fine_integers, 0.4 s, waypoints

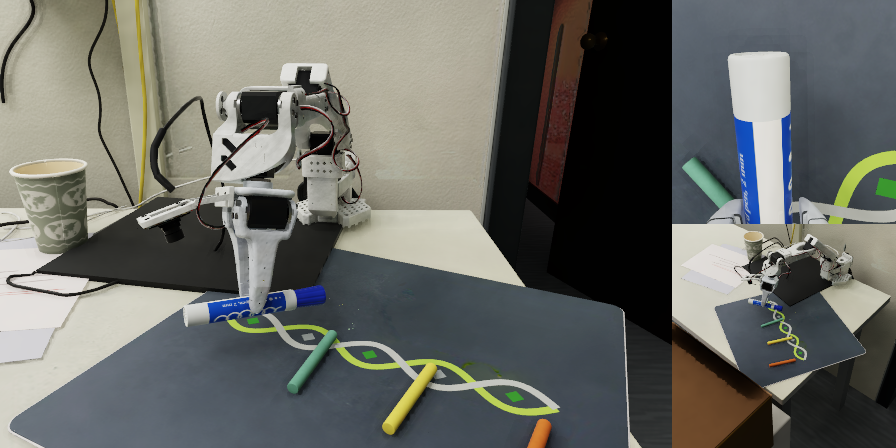R 320 2 57, 34 2 -94, -76 -58 -29, 16. Camera 679 135 265, -92 -17 -36, -18 98 1
31994,239,5723,-26105,13407,-4431,1623

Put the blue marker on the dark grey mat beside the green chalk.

31441,-1468,2235,-26613,13460,-3825,0
